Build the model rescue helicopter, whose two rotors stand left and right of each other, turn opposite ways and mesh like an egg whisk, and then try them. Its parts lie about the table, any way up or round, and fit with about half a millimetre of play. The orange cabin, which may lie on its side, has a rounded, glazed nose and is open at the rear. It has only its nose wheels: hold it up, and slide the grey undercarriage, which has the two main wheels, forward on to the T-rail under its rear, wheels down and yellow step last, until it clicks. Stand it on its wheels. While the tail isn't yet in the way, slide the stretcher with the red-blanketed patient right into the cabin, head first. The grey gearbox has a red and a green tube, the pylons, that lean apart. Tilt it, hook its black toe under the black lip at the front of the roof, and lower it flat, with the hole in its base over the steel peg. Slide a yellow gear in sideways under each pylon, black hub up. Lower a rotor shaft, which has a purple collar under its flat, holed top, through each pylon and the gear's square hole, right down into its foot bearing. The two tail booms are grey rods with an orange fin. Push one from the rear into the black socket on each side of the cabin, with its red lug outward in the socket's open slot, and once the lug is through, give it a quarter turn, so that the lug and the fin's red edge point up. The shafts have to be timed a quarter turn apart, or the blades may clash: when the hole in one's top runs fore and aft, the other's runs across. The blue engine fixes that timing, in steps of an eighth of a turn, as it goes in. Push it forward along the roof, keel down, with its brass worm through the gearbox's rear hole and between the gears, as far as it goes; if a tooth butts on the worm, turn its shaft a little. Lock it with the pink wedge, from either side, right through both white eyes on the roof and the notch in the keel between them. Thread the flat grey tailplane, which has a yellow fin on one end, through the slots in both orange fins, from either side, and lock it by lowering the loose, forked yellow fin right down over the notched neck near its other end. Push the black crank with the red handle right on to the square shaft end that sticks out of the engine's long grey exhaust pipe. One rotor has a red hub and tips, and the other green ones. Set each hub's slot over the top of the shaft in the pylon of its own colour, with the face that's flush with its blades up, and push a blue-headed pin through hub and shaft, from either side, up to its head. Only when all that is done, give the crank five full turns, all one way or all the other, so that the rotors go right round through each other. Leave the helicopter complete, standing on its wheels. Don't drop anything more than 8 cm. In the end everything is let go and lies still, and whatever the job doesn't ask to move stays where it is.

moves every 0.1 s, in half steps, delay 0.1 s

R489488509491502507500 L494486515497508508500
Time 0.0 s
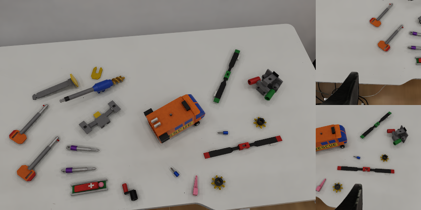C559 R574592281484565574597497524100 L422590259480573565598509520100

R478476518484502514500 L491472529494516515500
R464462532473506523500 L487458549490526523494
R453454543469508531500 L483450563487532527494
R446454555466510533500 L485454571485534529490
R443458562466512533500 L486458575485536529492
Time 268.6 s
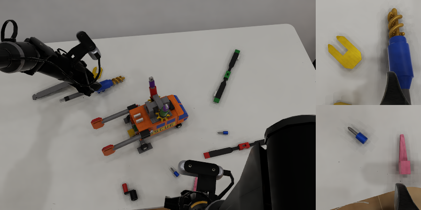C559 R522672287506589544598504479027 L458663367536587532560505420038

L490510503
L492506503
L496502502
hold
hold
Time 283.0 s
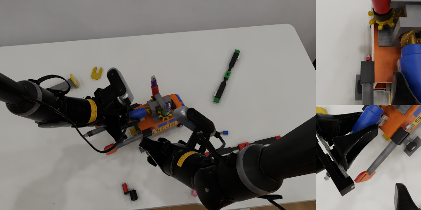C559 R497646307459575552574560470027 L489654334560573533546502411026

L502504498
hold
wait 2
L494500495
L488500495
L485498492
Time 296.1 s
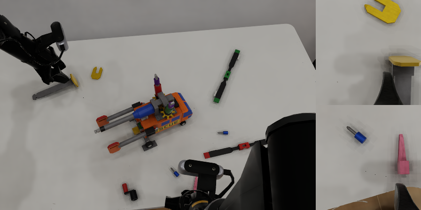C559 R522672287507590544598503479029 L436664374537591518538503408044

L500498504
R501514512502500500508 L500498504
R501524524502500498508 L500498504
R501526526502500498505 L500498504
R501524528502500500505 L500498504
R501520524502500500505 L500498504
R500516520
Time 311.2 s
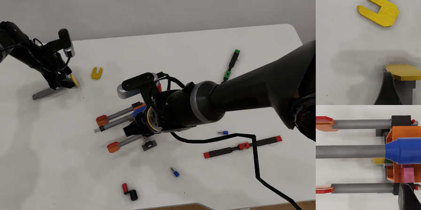C559 R494655326481590539592503538020 L439670373537591517536502407044

L505514511
L505512511
L507512511
L507512513
L505508511
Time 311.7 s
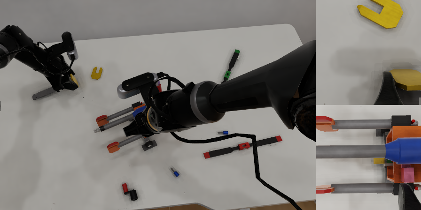C559 R494655326481590539592503538020 L441673374537591517536502407044

L501504508
L499500506
L499500506
L499500508
L499500506
L499500506
hold
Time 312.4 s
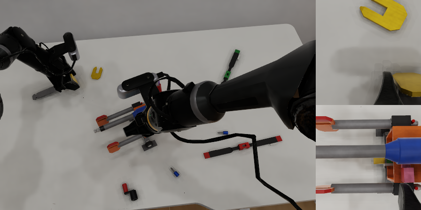C559 R494655326481590539592503538020 L441674375537591518537503407044

hold
hold
hold
L500500500498500500475
L500500500498500500475
L500500498498500500487
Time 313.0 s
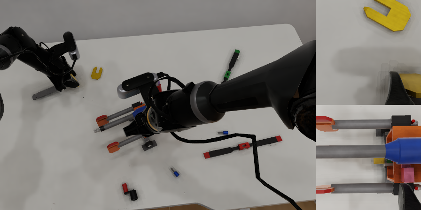C559 R494655326481590539592503538020 L441674376537591519539504408030

L500500496498500500490
L500500496498502500490
L500500496498502500490
L501484494
L500466496
L498450498
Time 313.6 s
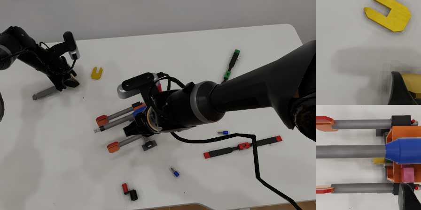C559 R494655326481590539592503538020 L441673375537591518538502408030

L498436502
L498450504
L498470502
L498486500
L498492498
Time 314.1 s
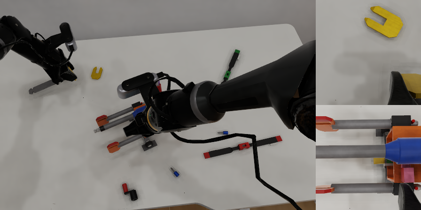C559 R494655326481590539592503538020 L441666376538591518538503408030

L498492500
L498492500
L498492502
L498492502
L500496502
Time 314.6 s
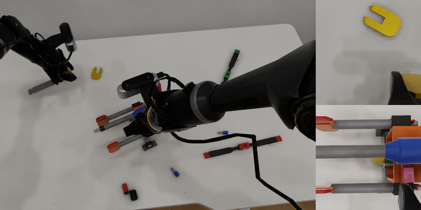C559 R494655326481590539592503538020 L441665375537591518538503408030

hold
hold
hold
R492508485493504505500 L502500500496490504490
R485518470487510513500 L502502498491480505490
R476524457480516522500 L504504496485468507490
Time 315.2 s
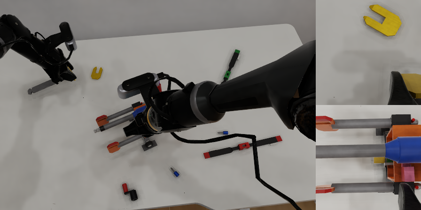C559 R494656325481591538593505536020 L441665375535592517542501409030

R467528448475522530500 L504506496483460508490
R463528448473526531500 L504508498483454508490
R463528448473528531500 L502508500485452508490
R467526454473530531500 L502506500489452511490
R466522458475532532500 L500504502489452511490
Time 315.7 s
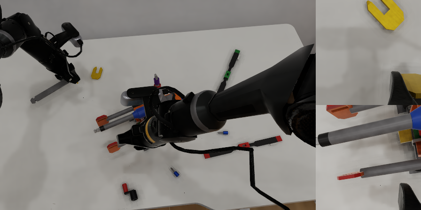C559 R488659315469591527595527517020 L442667374525596512566492425030

R468518464475534532500 L502502502491450511490
R469516467477534532500 L502500504493450509490
R473514473479536530500 L502500504495450510490
R474512479481536530500 L501500506497450510490
R477510488485536529500 L501498506499450510490
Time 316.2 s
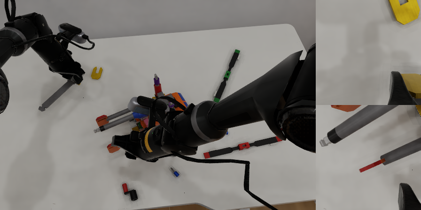C559 R482661310457587522588547488020 L442667373513599511588494452030

R481508492485536529500 L503498506499450510490
R484508498487538527500 L503496506501450508490
R488506503487542527500 L503494508503450508490
R493506509489542527505 L505492509507450509490
R497504514489542525505 L505492509507450507490
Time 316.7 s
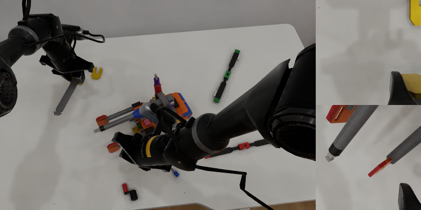C559 R480661310448581528571559462022 L442666373502599511599500486030

R504504521491544525500 L507490511509450507490
R508502523494544523500 L507490511512450505490
R513502526496546524500 L509488511514452505490
R519502528498546522500 L509488511514452503490
R523502531500544520500 L511488509516456504490
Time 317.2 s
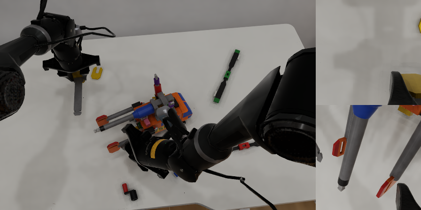C559 R482660316447574542544566440024 L443664372491598515597506524030

R525502529502538516500 L511488509514462501490
R524502525503532514500 L509490509514470501490
R516502516503520510500 L505494509510482501490
R509504509501512506500 L506496505508488501490
R504504504502506502500 L506498499506494499490
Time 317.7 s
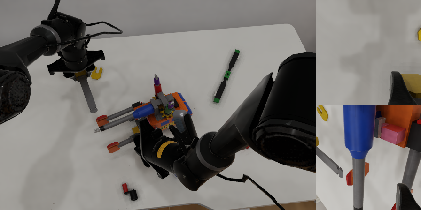C559 R486659320450570551529570434024 L444662372486598517591506541030

R502506502 L509498495506494499490
R500506502 L511498495508496499490
R500506502 L511498495508496501490
L508498501506498501490
L505498507
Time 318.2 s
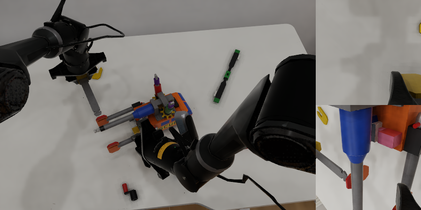C559 R486660320451570552528570434024 L446662369485597518589506545030

L503498508
L501498508
L501498508
L501498508
L501498508
L501498506
